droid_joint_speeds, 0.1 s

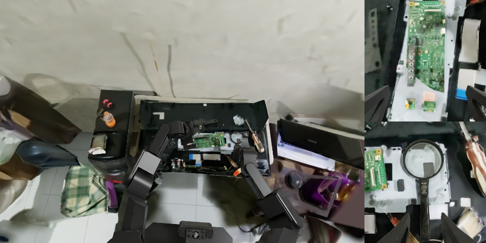R joints -32 30 40 -89 -37 -33 69, 524 -240 66, 50 0 -87, 0 -100 1, 39. L joints 52 -6 -34 48 29 -58 -62, 566 9 81, 15 -48 -87, -98 -21 -5, 96. Camera 54 39 1254, 46 3 -89, 7 -100 1

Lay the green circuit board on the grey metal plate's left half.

[-0.01, 0.07, 0.02, -0.16, -0.03, 0.03, 0.05, 0.60, 0.00, -0.05, 0.05, 0.13, 0.08, -0.01, -0.07, 0.04]
